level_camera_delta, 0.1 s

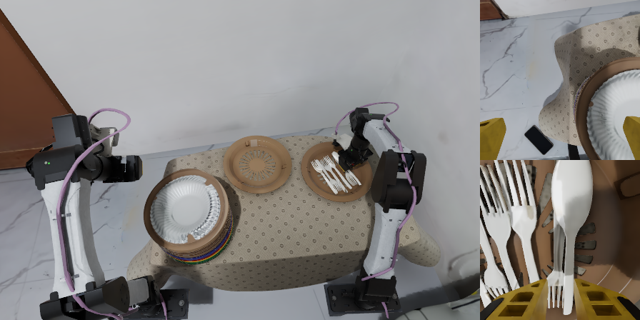R 389 900 564, 3 100 -1, 90 -3 44, 21. L -330 625 387, -3 87 50, 100 1 5, 94. Camera 943, -1 83 55, 100 1 0

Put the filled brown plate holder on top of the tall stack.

R473477472518484486501 L500500500
